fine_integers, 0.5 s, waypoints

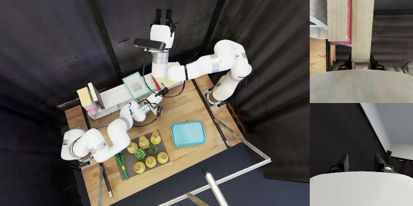R 299 -195 785, 65 -36 67, -73 -52 44, 49. L 146 -172 206, 27 -96 0, 0 0 100, 29. Camera -294 112 1481, 29 -13 -95, -41 -91 0
29877,-19513,78478,9874,647,18678,4933,14575,-17174,20617,15624,2151,2158,2902

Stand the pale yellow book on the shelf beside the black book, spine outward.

29863,-19533,78502,9871,644,18679,5037,14146,-16753,20621,15621,2149,2144,0
